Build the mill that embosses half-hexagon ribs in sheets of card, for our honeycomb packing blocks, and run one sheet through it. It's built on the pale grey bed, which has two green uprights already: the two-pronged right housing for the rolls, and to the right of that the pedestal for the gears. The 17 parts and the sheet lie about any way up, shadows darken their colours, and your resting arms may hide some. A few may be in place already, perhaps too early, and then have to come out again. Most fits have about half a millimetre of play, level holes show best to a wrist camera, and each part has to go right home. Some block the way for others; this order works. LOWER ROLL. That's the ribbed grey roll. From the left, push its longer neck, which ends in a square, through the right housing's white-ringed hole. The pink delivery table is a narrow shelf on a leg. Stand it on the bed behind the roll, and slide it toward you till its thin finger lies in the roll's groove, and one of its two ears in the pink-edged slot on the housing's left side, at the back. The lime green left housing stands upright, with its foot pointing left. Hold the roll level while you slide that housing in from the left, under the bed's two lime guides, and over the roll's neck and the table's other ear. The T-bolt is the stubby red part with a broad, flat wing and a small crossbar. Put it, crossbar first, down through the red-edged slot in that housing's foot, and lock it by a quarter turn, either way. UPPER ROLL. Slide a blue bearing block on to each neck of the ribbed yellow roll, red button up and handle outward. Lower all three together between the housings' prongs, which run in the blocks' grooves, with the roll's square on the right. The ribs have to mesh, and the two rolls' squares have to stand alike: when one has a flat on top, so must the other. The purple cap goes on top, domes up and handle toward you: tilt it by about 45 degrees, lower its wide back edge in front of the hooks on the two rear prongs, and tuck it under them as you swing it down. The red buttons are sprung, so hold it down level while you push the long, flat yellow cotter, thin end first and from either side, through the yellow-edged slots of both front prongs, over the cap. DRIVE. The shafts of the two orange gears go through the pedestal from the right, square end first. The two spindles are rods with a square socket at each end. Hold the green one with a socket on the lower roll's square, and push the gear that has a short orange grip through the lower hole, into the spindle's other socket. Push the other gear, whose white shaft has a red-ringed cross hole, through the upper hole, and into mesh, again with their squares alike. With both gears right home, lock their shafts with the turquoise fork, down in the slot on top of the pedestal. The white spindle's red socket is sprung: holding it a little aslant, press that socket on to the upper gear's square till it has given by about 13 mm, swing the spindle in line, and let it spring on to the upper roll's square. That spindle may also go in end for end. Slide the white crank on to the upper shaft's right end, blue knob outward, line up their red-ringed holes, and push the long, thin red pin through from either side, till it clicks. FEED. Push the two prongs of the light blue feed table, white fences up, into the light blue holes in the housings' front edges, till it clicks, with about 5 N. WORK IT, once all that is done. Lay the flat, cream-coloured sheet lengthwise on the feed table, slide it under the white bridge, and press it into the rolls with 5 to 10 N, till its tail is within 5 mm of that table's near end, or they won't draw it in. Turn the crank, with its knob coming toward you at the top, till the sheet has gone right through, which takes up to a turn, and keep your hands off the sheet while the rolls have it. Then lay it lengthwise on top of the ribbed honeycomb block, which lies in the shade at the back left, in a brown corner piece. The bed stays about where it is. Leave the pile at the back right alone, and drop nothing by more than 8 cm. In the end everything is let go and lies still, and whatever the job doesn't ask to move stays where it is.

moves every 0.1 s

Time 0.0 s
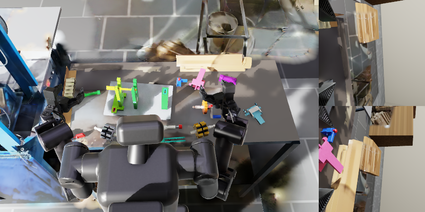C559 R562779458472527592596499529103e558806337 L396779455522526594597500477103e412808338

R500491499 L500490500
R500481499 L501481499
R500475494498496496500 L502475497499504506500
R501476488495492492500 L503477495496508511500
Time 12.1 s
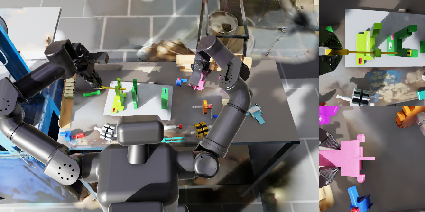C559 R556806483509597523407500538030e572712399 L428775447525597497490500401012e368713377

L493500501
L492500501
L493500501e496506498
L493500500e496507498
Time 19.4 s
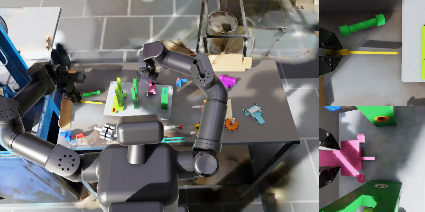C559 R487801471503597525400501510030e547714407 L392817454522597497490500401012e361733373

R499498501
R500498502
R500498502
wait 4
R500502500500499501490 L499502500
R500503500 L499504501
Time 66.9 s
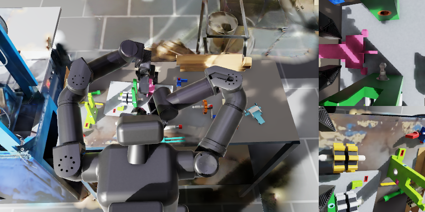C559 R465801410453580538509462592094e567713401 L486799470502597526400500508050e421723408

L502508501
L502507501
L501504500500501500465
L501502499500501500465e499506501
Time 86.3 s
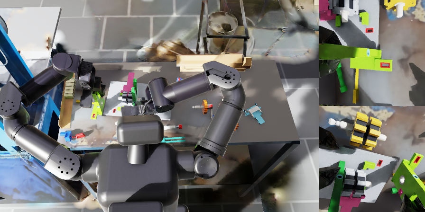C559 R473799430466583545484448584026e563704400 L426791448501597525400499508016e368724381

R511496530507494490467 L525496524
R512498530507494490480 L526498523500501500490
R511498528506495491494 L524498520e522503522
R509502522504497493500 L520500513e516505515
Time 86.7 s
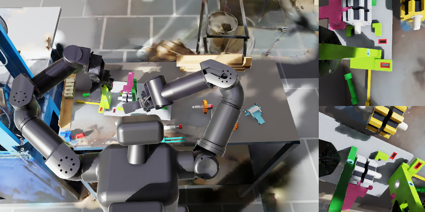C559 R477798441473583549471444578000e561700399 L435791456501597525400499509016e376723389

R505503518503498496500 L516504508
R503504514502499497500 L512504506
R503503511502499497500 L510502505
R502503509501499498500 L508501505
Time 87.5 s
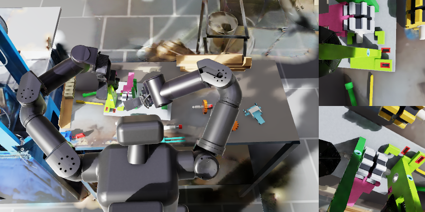C559 R478801449476582552466442574000e558700400 L441794458501597525400499509016e380725393

R498508503 L506503501
R498505501 L504501501
R498503499 L503499501
R499502500 L502498501
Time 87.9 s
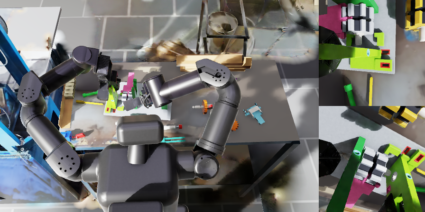C559 R478802449476582552466443575000e558701400 L442795458501597525400499509016e381725393

L502498501
L501498502
L501499501
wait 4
R500502500 L501500501
R499504500 L503500501
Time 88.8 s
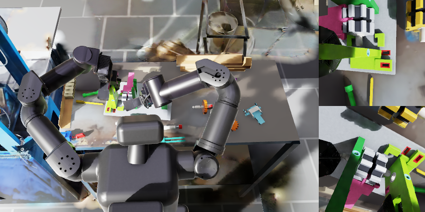C559 R478803449476582552466443575000e557702400 L442795458502597525400499509016e381725394

R500506499 L504501501
R500506499 L503502500
R500506500 L502502500
R500505500
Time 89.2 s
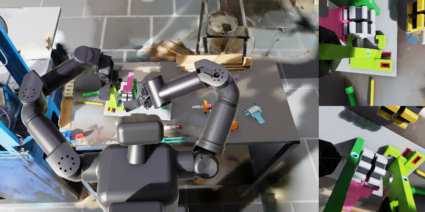C559 R478805450476582552466442574000e557703401 L443795459502597525400499509016e382725394

R500504499
R501503499
R501503499
R501502498
R501502498
R501502498
R501502498
R501502498
R501502498
R501502499
R501502499
R501501499
R501500499
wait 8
L501500500500500499490
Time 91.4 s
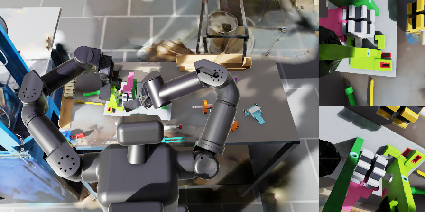C559 R477805450476581553466442574000e557703401 L444795459502597525400499509016e382725394

L503500500
L504500500
L505499499
L505499499
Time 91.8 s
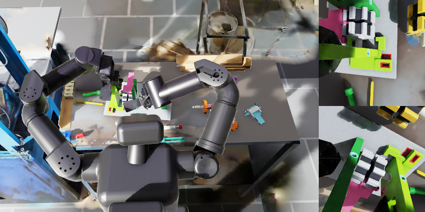C559 R477805450476582553466442574000e557703401 L444795459502597525400499509016e382725394

L506500499
L509500498
L511500498
L511499498
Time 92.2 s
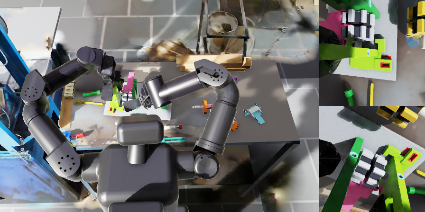C559 R477805450476581553466442574000e557703401 L446795459501597525400499509016e383725395

R501501499 L512499498
R501501499 L511498499
R501501499 L511498499
R501501499 L510498499
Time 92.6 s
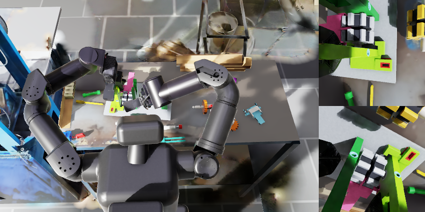C559 R477805450476581553466442574000e557703401 L447796458500597525400498509016e384725396

R501501499 L511499499
R501501499 L512498499
R501501499 L511498499
R501501499 L500500500500500500490
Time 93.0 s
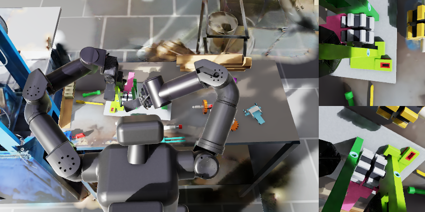C559 R477805450476582553466442574000e557703401 L448796458500597525400497509016e384725396

R501501499
R501501499
R501501499
R501501499 L500498499500500498490
R501501499 L499497498501501497490
R501501499 L501497498
R501501499 L503498499
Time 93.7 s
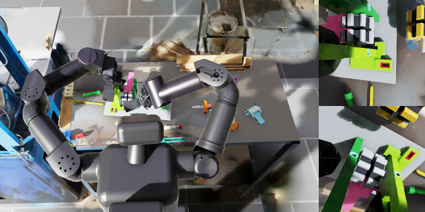C559 R477805450476582553466442574000e557703401 L448795458502597526400499509016e383725395

R501501499 L505498499
R501501499 L507498499
L508498499
L508498499
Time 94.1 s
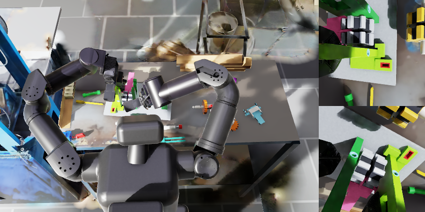C559 R477805450476582552466442574000e557703401 L449795458501597526400499509016e384725396

L507498499
L507498499
L506498499
L504498499
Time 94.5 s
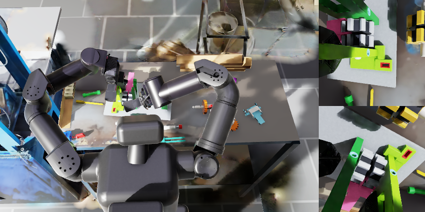C559 R477805450476582552466442574000e557703401 L450795458501597526400499509016e385725396

L504498499
L504498499
L504498499
L504498499
L504498499
L504498499
R501499499 L502499499
R501497499 L501499500
R501494499 L501499500500500500520
R500491500 L502499500500500500520
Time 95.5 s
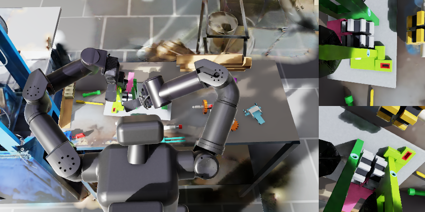C559 R478805449476583551466444575000e557703401 L450795458502596526400499509023e385725396

R499492502 L501500500500500500517
R499493504 L499500500500500500507
R499494504
R499494504
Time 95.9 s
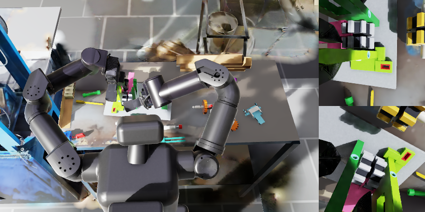C559 R478804448476583551466444575000e557702401 L451795458502596526400499509035e385725396

R499494504
R499494504
R498496503
R499497502
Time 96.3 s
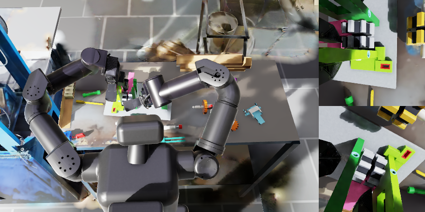C559 R478803449476582552466443575000e557702401 L451795458502596526400499509035e385725396

R499498501
hold
hold
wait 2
R502494497
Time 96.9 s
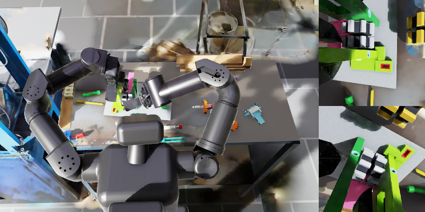C559 R478802449476582552466443575000e558701400 L451795458502596526400499509035e385725396

R504488493
R510481484 L500491498
R515476477 L500481496
R517483478 L499470497
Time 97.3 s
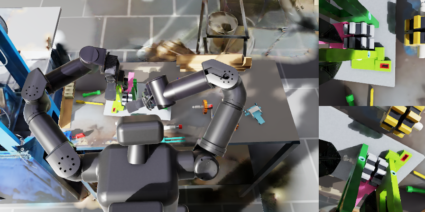C559 R482796442476582552466443575000e563697396 L451791456502597526400499509035e384723395

R516492482 L499464498
R518499482 L499461499
R511500490 L500475500
R512501490 L497476500504501505500
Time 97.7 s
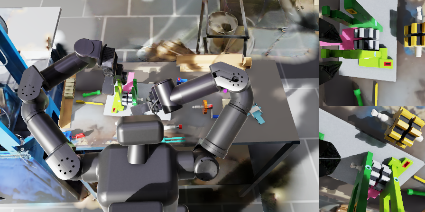C559 R488794437476582552466442574000e569696393 L450779456501596527400498509035e384718394

R515503487 L493470498506501509500
R513503489 L498474499505501506500
R509502492 L492478497507502509500
R508501493 L483478493510502514500
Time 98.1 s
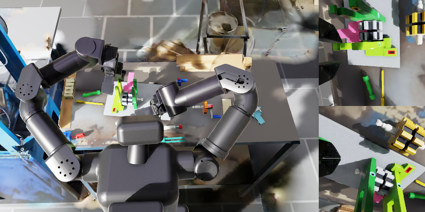C559 R492795433476582552466442574000e573696391 L446769454489593535402484511035e385712393

R505501495 L478475491512503516500
R502501498 L475476490512502516500e493474483
L474479490512502516500e493473481
L472477490513502516500
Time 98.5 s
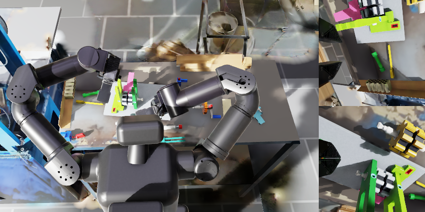C559 R493795432476582552466442574000e573696390 L436760451470581551409461509035e382704387

L471479489512502516500
L472481488511502516500
L472485487511502516500e492482480
L471488486511502516500e491481478
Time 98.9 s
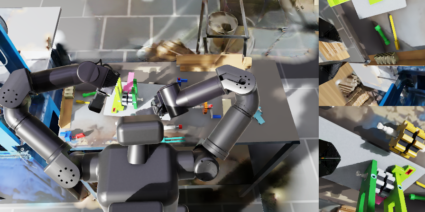C559 R493795432476582552466443575000e573696390 L425754446456563564420440504035e378699380

L470489485512502516500
L470494483512502516500
L471503481511503516500
L471504481511502517500
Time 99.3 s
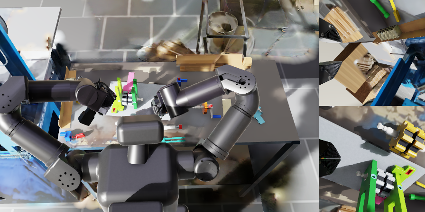C559 R493795432476582552466443575000e573696390 L413753440446540575436424495035e374695372

L472510480499504511500e496480473
L474513480488506506500
L475511482485505503500
L477515482483505502500e487499475
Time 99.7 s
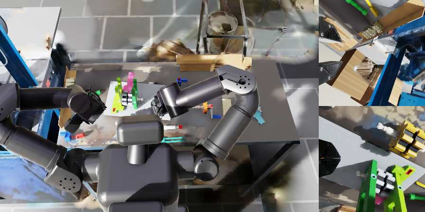C559 R493795432476582552466443575000e573696390 L403760431449548572444419514035e370692362

L477516483483505502496e489500478
L476514483484505503495
L477516483483505502500
L477517483483505502500
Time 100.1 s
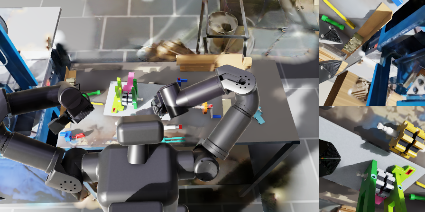C559 R493795432476582552466443575000e573696390 L394767424453563562450423540031e365694356

L477517483483505502500
L478518483482505502500
L480519483483505502500e492516504
L482521481482505503500e493516507
